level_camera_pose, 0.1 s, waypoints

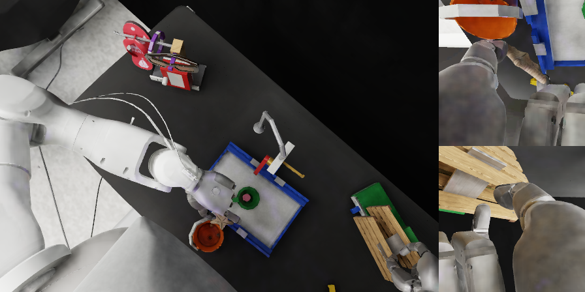R 419 804 -86, -11 97 23, -91 -1 -41, 14, tips -39 -87 192, -35 -105 191, -19 -80 96, 0 -82 92, 20 -87 81. L 5 866 5, 12 95 -28, 98 -15 -10, 46, tips -47 74 198, -46 130 199, -17 78 100, 1 80 93, 21 83 84. Camera 998, 0 98 21, 100 0 0
R605701229489597523409499459014t500500500i500500500m500500500r500500500l500500500 L501716251512595472598485490046t500500500i500500500m500500500r500500500l500500500

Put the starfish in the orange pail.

R605701228489597523409499459017i500501500 L500716249508596475598487483038
